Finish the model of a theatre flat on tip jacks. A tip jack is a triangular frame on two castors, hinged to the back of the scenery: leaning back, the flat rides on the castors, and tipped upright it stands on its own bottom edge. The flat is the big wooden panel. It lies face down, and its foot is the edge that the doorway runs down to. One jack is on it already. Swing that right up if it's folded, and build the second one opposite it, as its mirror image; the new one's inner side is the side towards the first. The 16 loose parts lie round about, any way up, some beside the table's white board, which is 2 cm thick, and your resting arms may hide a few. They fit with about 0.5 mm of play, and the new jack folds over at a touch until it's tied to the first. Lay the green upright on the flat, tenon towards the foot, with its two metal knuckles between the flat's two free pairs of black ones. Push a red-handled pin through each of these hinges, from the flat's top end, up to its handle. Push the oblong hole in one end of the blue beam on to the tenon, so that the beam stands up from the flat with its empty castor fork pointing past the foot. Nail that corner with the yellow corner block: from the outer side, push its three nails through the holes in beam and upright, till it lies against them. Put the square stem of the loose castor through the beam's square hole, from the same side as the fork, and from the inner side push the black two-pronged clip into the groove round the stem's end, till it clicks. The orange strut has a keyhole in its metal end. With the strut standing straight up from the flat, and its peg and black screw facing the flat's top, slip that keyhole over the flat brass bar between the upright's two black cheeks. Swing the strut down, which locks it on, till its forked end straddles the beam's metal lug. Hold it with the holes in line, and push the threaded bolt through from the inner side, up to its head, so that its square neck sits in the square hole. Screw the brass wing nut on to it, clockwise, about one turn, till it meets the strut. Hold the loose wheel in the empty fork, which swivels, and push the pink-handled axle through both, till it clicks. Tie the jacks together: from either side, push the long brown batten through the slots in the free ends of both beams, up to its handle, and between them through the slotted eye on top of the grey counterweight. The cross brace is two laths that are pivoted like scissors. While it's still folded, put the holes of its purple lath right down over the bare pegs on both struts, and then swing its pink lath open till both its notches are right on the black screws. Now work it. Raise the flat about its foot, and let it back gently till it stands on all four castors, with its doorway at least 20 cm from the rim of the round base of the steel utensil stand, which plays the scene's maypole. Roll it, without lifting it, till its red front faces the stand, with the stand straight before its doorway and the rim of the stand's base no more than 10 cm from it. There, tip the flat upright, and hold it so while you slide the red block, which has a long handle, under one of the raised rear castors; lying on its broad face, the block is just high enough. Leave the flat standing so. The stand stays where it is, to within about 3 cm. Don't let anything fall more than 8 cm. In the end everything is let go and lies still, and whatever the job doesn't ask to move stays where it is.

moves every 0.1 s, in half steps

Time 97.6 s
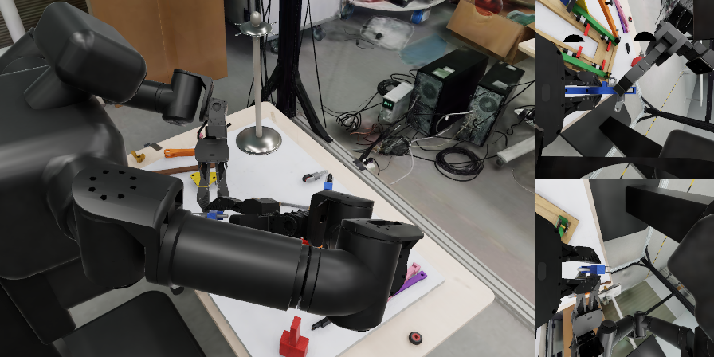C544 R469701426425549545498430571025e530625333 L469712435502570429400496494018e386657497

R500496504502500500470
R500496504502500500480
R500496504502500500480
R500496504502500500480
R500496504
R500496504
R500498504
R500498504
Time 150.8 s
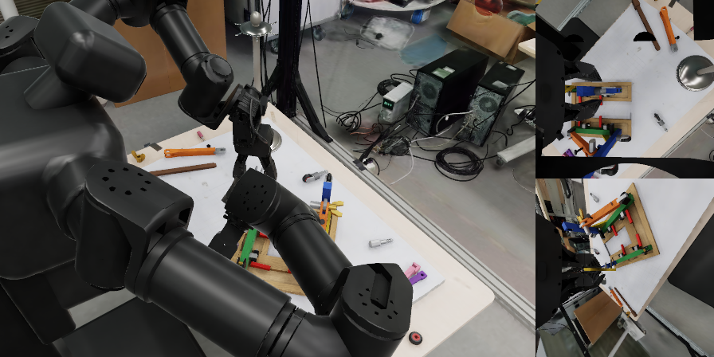C544 R489694433500571571414464536007e524627311 L493710456499600499598500480047e432607499

R439558513512490471493 L505516508
R439560515512490471493 L502504506
R441560515512490471494 L502498502
R445564514512490471493 Le506482494
R449566518512492471494e471578534 L502498502e507478491
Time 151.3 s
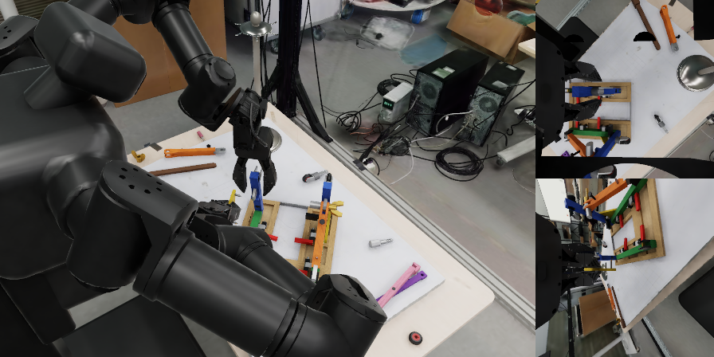C544 R478707439514558580404488525007e522643320 L493711456499600499598501480047e433604498

R451568520512492473493e465578537 L506496504
R465548511507494483493 L504496504
R484544523500498494493 L502498502502500498460
R500542548502498494494 L502498502502500498460
R503544560503498492493 L502498500500500500463
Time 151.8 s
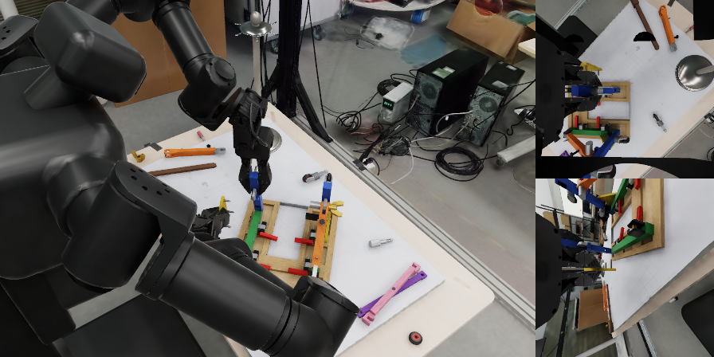C544 R473720447517552584402499520007e516655329 L493711457500600500598500480020e434603497

R507524538504500496493 L502498500500500500481
R509520537 L502498500500500500481
R515524545 L502498500500500500481e504488496
R516522547 Le504486496
R515518537
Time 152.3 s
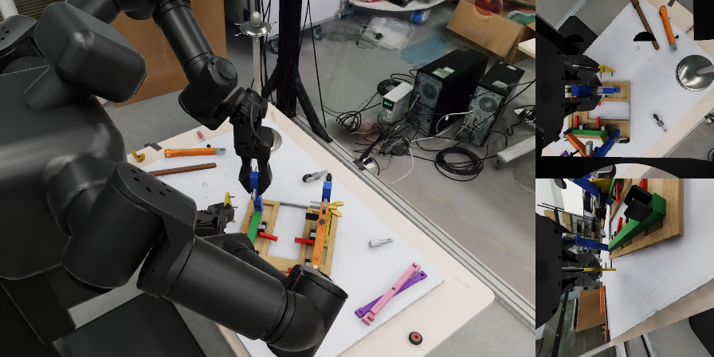C544 R475726456517551584402499520007e514659337 L494711457499600500598501480020e435602496

R510512527
R515508515
R518506505
R524506500
R522504502
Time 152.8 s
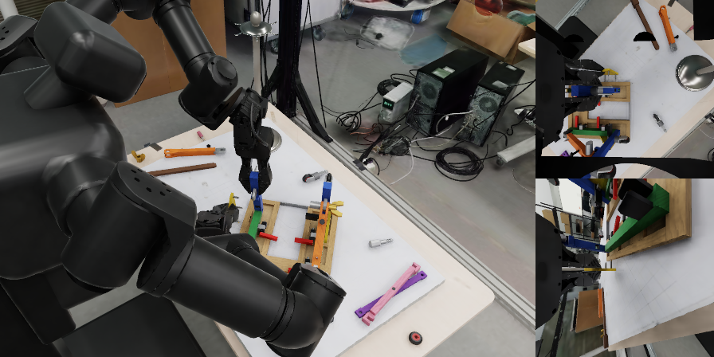C544 R477729458517552584402499520007e514659338 L494711457499600500598501480020e435602496

R520502504
R520502504
R520502504
R520500504
R514498505
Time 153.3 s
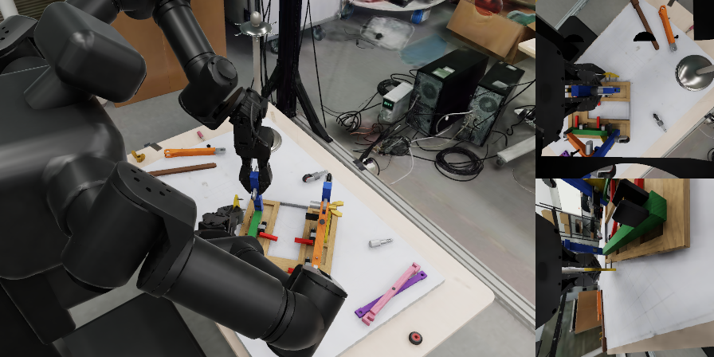C544 R480731458517552584402499520007e514659338 L494711457499600500598501480020e435601496

R512496505
R508494505
R508494505
R506496504
R506496504
R506496504
R506496504
R506496504
R504496504
R504498502
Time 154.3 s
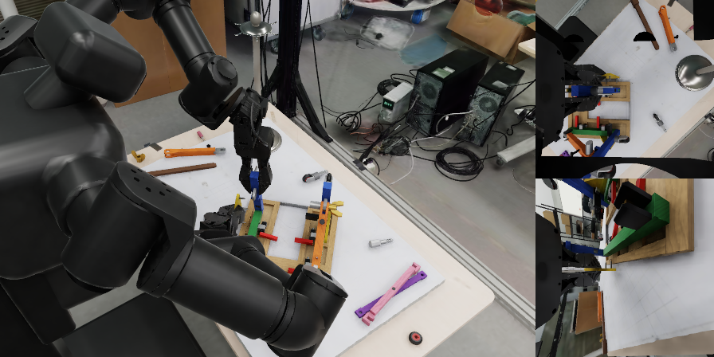C544 R481730458517551584402499520007e514658337 L494711457499600500598501480020e435601496

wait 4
R506498502
R510498501500502498493
R514496501
R512498501
R508498501
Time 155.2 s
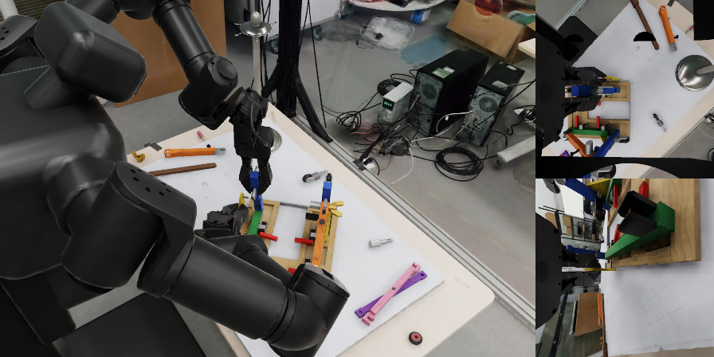C544 R483729459519551584402500521007e515658337 L494711457499600500598501480020e435601496

hold
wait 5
R502500498
R504500498502500502493
R506498500
R506500498
